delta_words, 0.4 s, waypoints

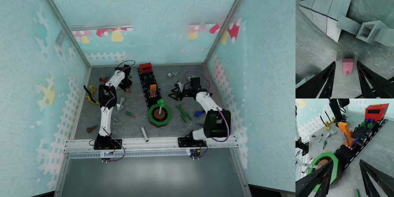R 164 795 477, -81 50 29, 47 28 84, 60. L -202 933 606, -5 100 3, 64 1 77, 48. Camera 953, -1 88 48, 100 1 0

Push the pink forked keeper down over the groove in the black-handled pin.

R left 1 up 1 tipaway 1 close 1 L right 2 down 1 away 2 cw 1 close 43
